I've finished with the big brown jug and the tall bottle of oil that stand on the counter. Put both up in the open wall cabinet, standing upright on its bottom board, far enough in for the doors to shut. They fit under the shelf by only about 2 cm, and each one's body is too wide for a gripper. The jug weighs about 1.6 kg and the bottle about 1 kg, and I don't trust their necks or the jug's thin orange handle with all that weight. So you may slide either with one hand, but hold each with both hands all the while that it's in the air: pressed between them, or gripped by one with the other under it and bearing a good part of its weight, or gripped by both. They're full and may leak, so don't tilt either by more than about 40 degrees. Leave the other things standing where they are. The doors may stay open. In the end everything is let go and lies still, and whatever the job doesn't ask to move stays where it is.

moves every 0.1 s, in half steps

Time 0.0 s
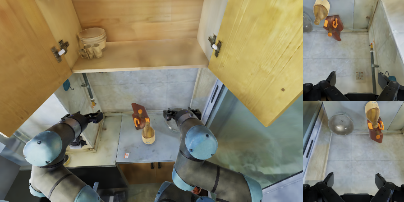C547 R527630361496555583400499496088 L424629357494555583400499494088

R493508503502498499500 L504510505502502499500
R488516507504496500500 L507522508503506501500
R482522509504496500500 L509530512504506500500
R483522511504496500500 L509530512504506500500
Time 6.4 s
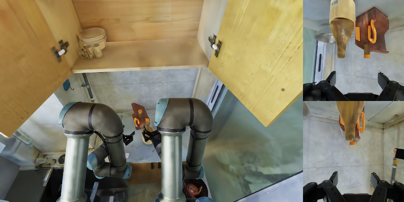C547 R490696385460513591409500460073 L457709387554522581417500556088

R499526507503498503495 L514526507504506499500
R499526507504498500495 L514526509
R500528506 L516526509502506499500
R502528506503498501500 L516526509501506497500
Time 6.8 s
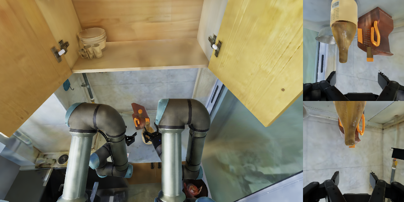C547 R490701386459511590409500458068 L460714388557521579419500559088

R502526506503498501500 L516528507503508497500
R500528506503498501500 L514528507501506497500
R500528506503498501500 L516528509502506499500
R500526506503498501500 L514524507502504499500
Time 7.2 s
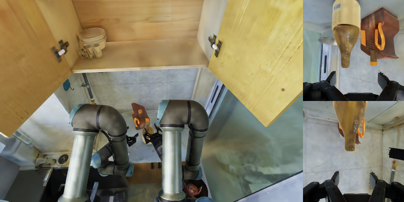C547 R490706387457509590410500457068 L463719390561519577421500562088

R502526506503498503500 L516526509504506499500
R502528506 L516526507502506499500
R505530507503498501500 L516528509502506499500
R505528507503498501500 L516528507501506497500
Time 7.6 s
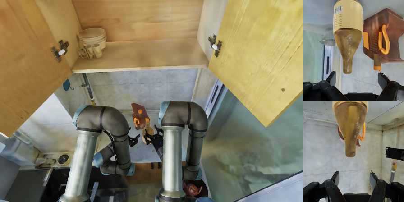C547 R490710388456507590410500456068 L465724391564518575424500565088

R504528505504498500500 L518528508503506497500
R504528505 L517526506501506497500
R504530505503498501500 L516526507502504499500
R504528505 L516524507502506499500
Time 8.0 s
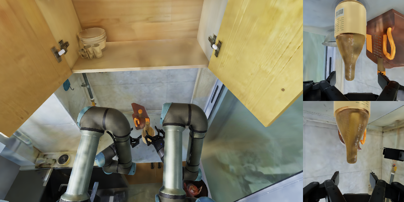C547 R491715389455505589411500455068 L468729392566516573426500567088

R504526505503498503500 L516524507
R504522505 L513520506502504499500
R504520505 L512520504501504497500
R503518503 L510518504
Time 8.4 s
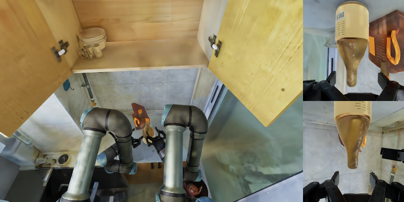C547 R492719389455503589411500455068 L471732393568515571428500569088

R503516503503498501500 L510516504
R503516503 L508514503500502500500
R503514503 L508512503500504500500
R503514501 L508512503
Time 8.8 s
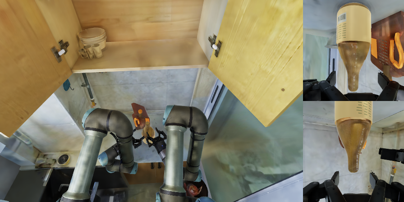C547 R492722390454502589411500454068 L473735394570514570429501571088

R503512501 L506510504
R503510501 L505510502502502499500
R503508501 L505508502
R503508501 L504508500
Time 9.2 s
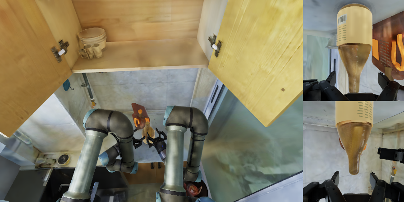C547 R493723390454502589411500454068 L474736394571514569430500571088

R501508502503500501500 L503506501
R501508502 L505508502
R501508502 L505506502500502500500
R503506501 L503506501
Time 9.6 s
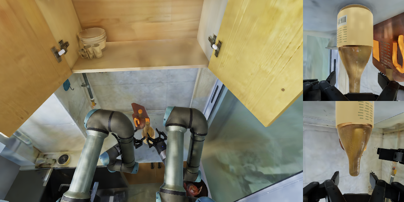C547 R493725390454501589411500454068 L474738395571514569430500572088

R503506501 L503504501
R503506501 L503506501
R500506500 L503506501
R500506500 L503506501501502497500
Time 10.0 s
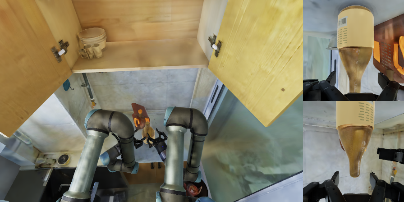C547 R493726390454501589411500454068 L475739395571514569431500572088

R500506500 L503504501
R501506502500498500500 L503504501
R501506502 L503504501
R503506501 L503504501
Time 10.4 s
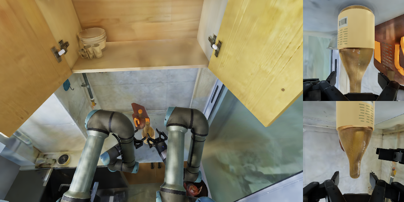C547 R493726391453501588412500453068 L475739395572513568431501573088

R503506501 L503504501
R503504501
R500502500
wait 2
R493500509 L507500506
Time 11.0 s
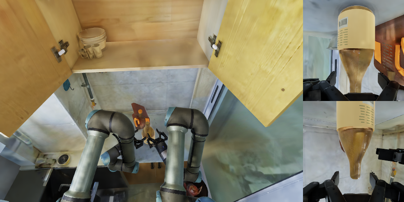C547 R493727391453501588412500453068 L476740395572513568431501573088

R487498520 L514500514
R483494528 L518500519
R483490528 L518498519
R482492526 L518496519
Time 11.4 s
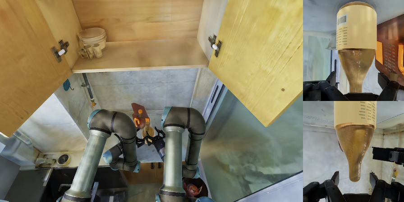C547 R491726395453501588412500453068 L478740398572513568431501573088

R484492526 L516496517
R487494522 L515496516
R493494514 L508496510
R493496514 L511498511
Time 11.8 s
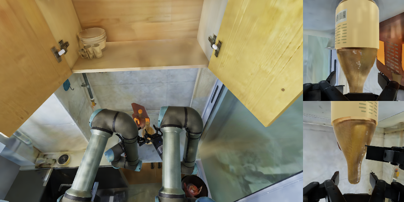C547 R488726399453501588412500453068 L481740400572513568431501573088

R493498516 L511498513
R490498519 L514500514
R491498516 L511500513
R493498516 L511500511
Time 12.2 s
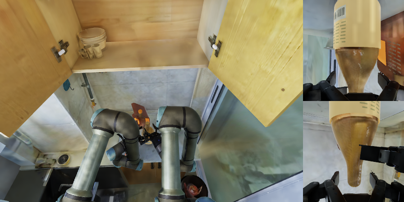C547 R487726401453501588412500453068 L483740403572513568431501573088

R494498513 L511500511
R494498513 L510500509
R494498511 L508500510
R496498510 L507500508
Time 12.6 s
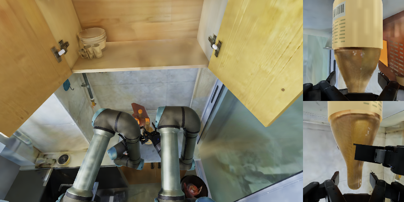C547 R486726403453501588412500453068 L485740404572513568431501573088

R495498509 L507500508
R497496508 L507500506
R497496508 L505500507
R497498508 L504500505
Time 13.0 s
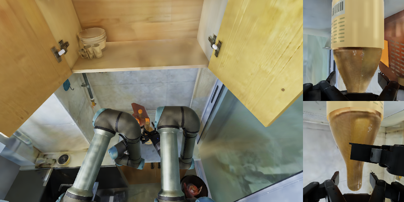C547 R485725405453501588412500453068 L486740405572513568431501573088

R497498508 L504500505
R499498507 L504500505
R499498507 L504500505
R498498505 L504500505
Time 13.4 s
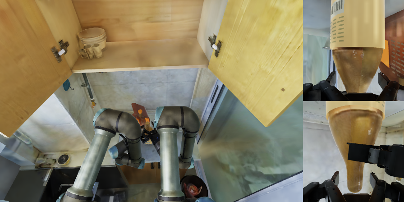C547 R484726406453501588412500453068 L487740406572513568431501573088

R496498506 L504500505
R498498505 L504500505
R497498508 L504500505
R499498507 L504500505
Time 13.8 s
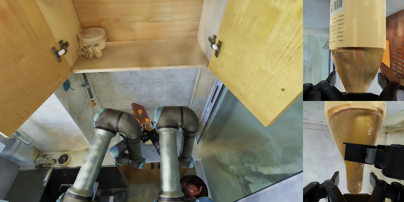C547 R484726406453501588412500453068 L487740407572513568431501573088

R497496508 L504500505
R498498505 L503500503
R498498505
R499498503503500501460 L503500501500502500460
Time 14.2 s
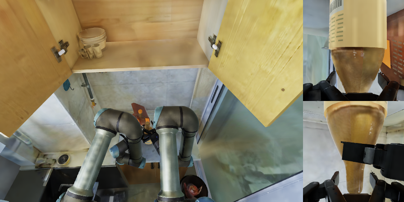C547 R484725407453501588412500453067 L488740407572513568431501573087

R501498502503500501460 L501500502500502500460
R500500500500500500460 L500500500500500500460
R500502500500500500460 L498500501500500500460
R500502500500500500466 L498500501501500502460
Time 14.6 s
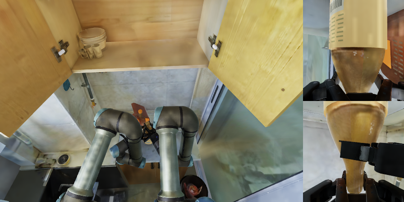C547 R484725407453500588412500453034 L488741407573513568432501573074

R500502500500500500466 L500500500500500500460
R500502500498500501467
hold
hold
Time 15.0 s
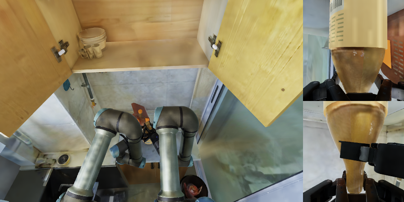C547 R484725407453500588412500453033 L488740407573513568432501573073

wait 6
R500476500 L498474501
R499450498 L497448499
R493408494502498499490 L493406494500498500490
R487388488502496499490 L487388490501496502490
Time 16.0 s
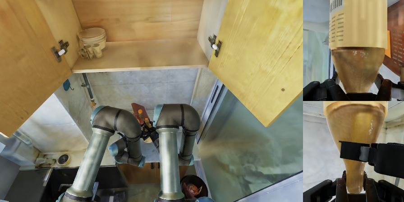C547 R483715407453500588412500453033 L487730406572513568431501572073

R477374481502492499490 L478374483503494501490
R473376474500492500490 L471376477502492499490
R467376470500490500490 L467376472502490499490
R466376468500490500490 L467376470500490500490
